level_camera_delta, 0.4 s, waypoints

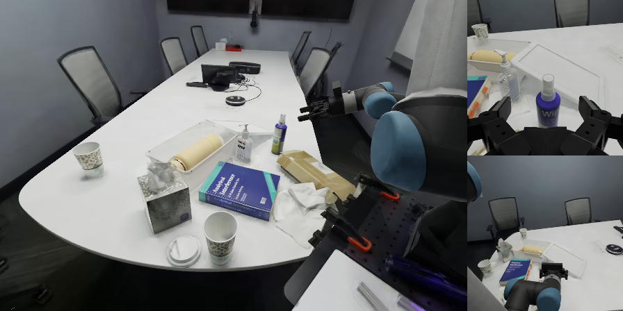R 284 345 821, -85 43 29, 32 1 95, 85. Camera 548, 2 56 83, 100 -4 0

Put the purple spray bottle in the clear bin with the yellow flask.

R502505499502500501500
